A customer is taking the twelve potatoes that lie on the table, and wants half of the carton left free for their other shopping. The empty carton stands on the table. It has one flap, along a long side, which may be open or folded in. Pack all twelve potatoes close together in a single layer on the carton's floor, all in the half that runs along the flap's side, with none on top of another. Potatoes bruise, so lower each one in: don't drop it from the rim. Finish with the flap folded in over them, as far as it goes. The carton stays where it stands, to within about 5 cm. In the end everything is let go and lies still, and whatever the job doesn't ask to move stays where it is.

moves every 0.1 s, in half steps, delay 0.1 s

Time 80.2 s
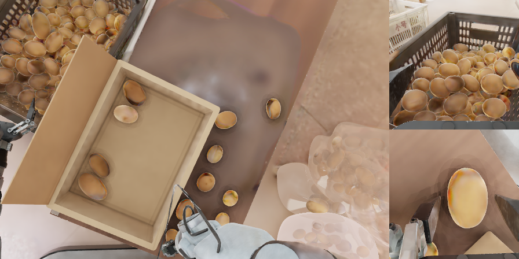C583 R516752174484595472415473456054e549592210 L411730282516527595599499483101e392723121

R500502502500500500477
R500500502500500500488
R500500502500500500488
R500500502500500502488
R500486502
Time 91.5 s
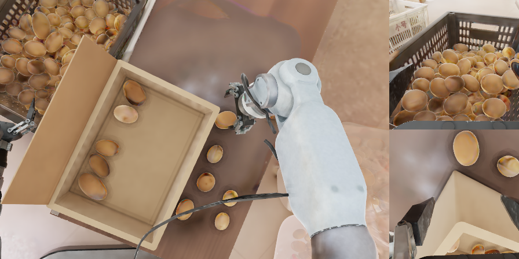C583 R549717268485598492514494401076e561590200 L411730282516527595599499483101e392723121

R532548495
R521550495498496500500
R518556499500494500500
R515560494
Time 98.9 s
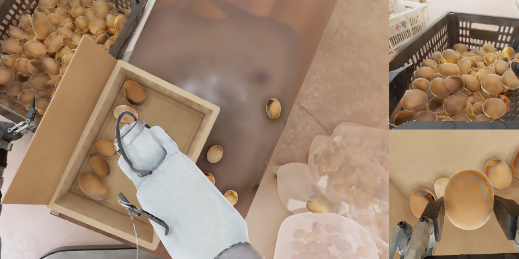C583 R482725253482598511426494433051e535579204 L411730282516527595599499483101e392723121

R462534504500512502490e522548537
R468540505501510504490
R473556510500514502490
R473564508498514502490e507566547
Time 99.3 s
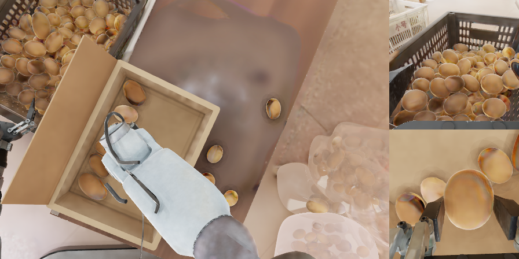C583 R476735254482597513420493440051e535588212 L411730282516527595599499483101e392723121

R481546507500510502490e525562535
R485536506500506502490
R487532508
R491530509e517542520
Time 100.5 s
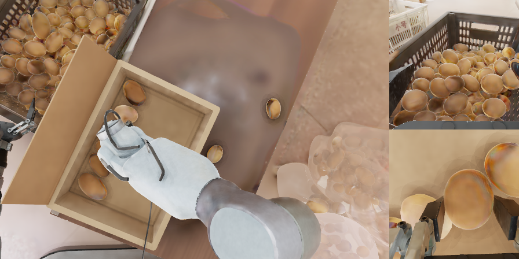C583 R472750257482597513417493444051e541608222 L411730282516527595599499483101e392723121

R499504504500500502509
R499500504502500502507
R499500504e510510501
Re508510501
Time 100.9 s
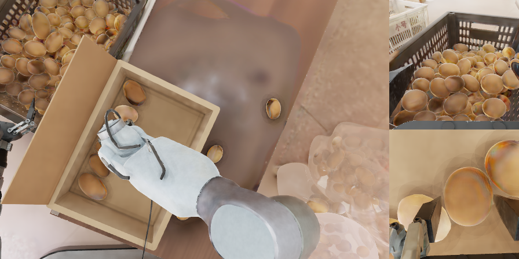C583 R472750257481597514417492444059e541609222 L411730282516527595599499483101e392723121

hold
hold
hold
R500486500
R502472500
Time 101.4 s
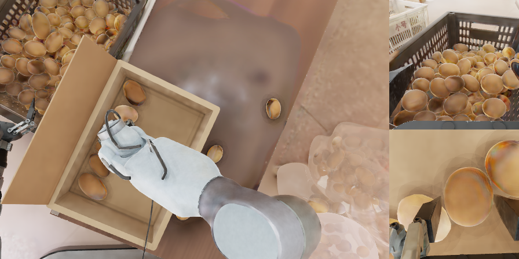C583 R472750257481597514417492444059e542608221 L411730282516527595599499483101e392723121

R504444499498504498500
R506426497498506498500
R521406491498514500500
R539400478496520499500
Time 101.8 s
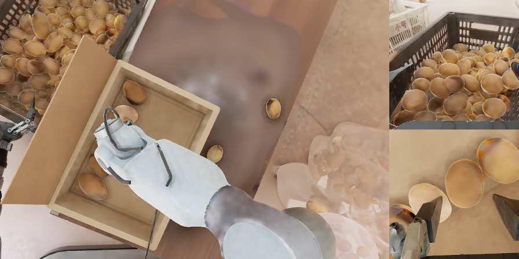C583 R474737256483598513414492449059e546600215 L411730282516527595599499483101e392723121

R556404469496522499500
R565412462496522499500
R576424454495522497500e542430415
R578428454495522497500e537434408
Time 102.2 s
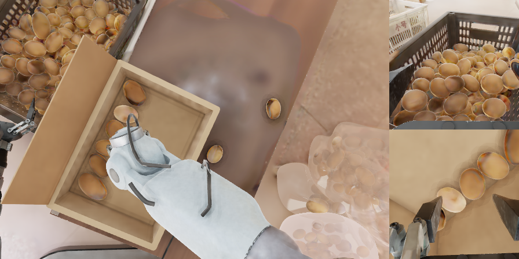C583 R486719248486598511407491464059e556588201 L411730282516527595599499483101e392723121

R586434451495524497500
R588438451495524497500
R576454454496520499500
R565466462498516498500
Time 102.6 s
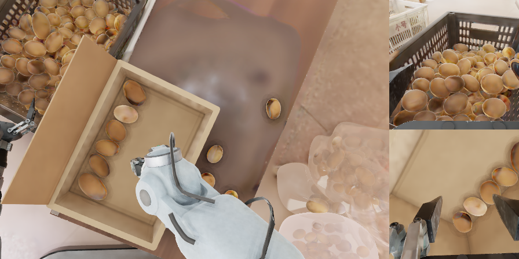C583 R502707239489599510402491480059e564579184 L411730282516527595599499483101e392723121

R563474462498516498500e528484427
R539484476498510498500e511486452
R541490476498512500500
R554492466498514500500
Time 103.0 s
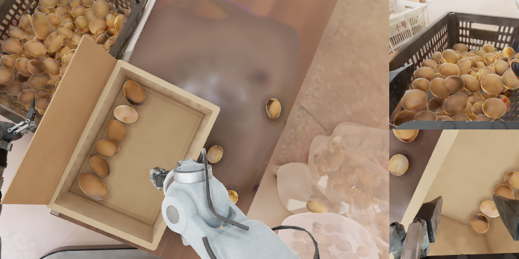C583 R512704234491599510401492489059e570577171 L411730282516527595599499483101e392723121

R565492458496516499500
R540496472496510501500
R541504476498510500505
R554510468498514498505e519506453
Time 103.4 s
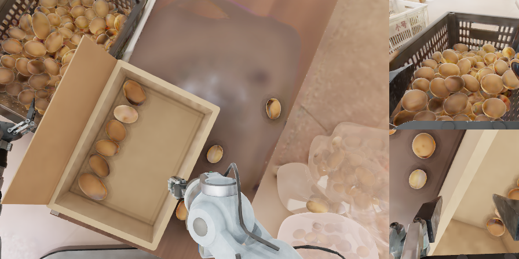C583 R522703228492599509400492497060e575578161 L411730282516527595599499483101e392723121

R565514458496518499500e518506443
R541508474498512500500
R537518474498510500500
R548528471496514499500
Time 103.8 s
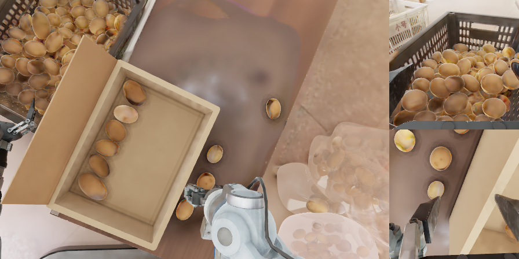C583 R532705222493599508400493506064e579580153 L411730282516527595599499483101e392723121

R557536463496518499500
R537522476498512500500
R531530475498512500500e500498488
R541540474498514498500e499498496
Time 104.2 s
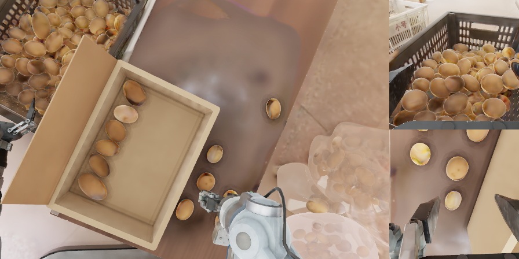C583 R540711218494600507402493516064e582583149 L411730282516527595599499483101e392723121

R549550464493518497500
R529532477496512501500
R527536480498510500500
R535546479498514498500
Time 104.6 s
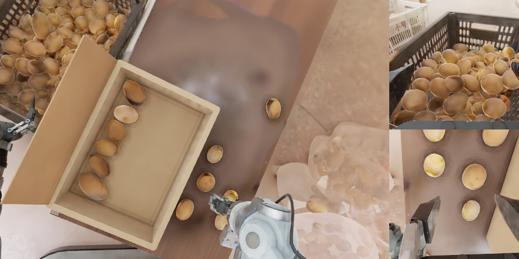C583 R548718213496600506403495525064e583584148 L411730282516527595599499483101e392723121

R542558468496518499500e506510515
R527538478496512499500e498500514
R524540482495512497500
R523548489498512498500
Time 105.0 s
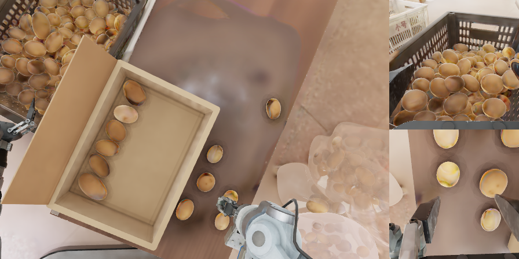C583 R554727209498600504406496535064e585587150 L411730282516527595599499483101e392723121

R522552483496512499500
R518542485498512498500
R515530490498508498500
R509526493
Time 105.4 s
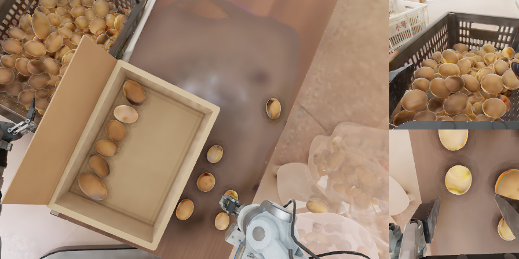C583 R557735206499600503409498541064e588591153 L411730282516527595599499483101e392723121

R508524497498504498500
R504522499500506498500
R502518500
R502516498498504500500
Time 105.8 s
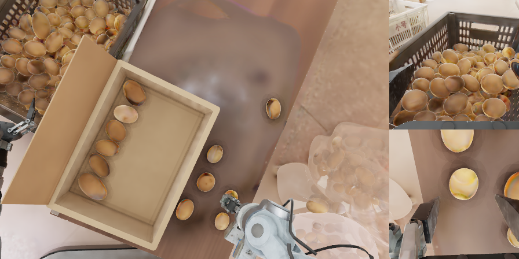C583 R558739206500600502410499544064e589594155 L411730282516527595599499483101e392723121

R502516500
R502516502500504500500
R502512500
R502506500
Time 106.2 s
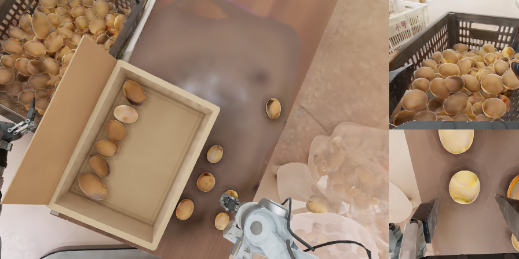C583 R558742206499600502411499546064e591597156 L411730282516527595599499483101e392723121

hold
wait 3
R502518502
R502536502
R500546498
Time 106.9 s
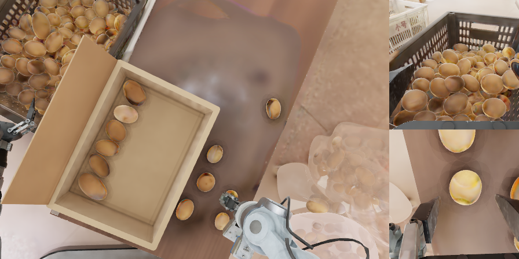C583 R558746206500600502411499546064e592600157 L411730282516527595599499483101e392723121

R500546498
R500536498
R500526500
R500512502500500500466
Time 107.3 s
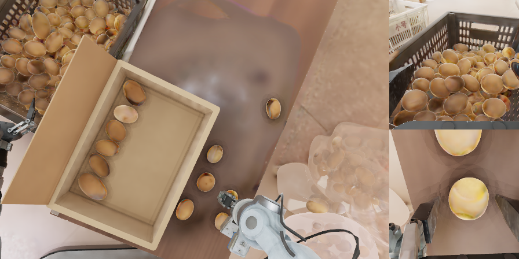C583 R558753206500600502411499546064e596608159 L411730282516527595599499483101e392723121

R500504500500500500466
R500500500500500500475
R500500500500500500487
R500500500500500500487
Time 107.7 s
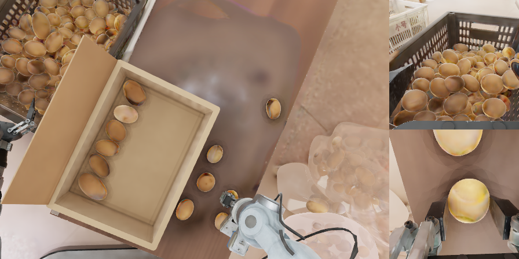C583 R558753206499600502411499546043e595608159 L411730282516527595599499483101e392723121

R500500500500500500487
R500486500
R500472500
R498448500
R498430498
R500452500
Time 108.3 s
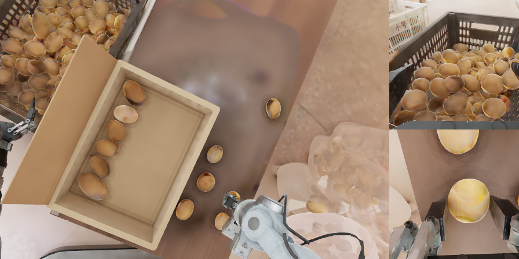C583 R558744206500600501411499546043e593602158 L411730282516527595599499483101e392723121

R500484498
R495500495
R495500497
hold
